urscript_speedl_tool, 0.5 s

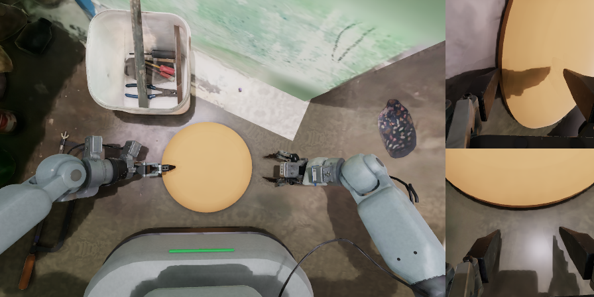R 203 852 -68, -64 77 0, 0 0 100, 64. L -112 843 -63, 70 71 1, 71 -70 0, 66. Camera 879, 8 100 -1, 100 -8 0

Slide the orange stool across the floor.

speedl(in_tool([0.000, 0.001, 0.000, 0.00, 0.00, 0.00]), a=5) # right
rq_move(97) # right
speedl(in_tool([0.000, 0.015, 0.015, 0.00, 0.00, 0.00]), a=5) # left
rq_move(95) # left
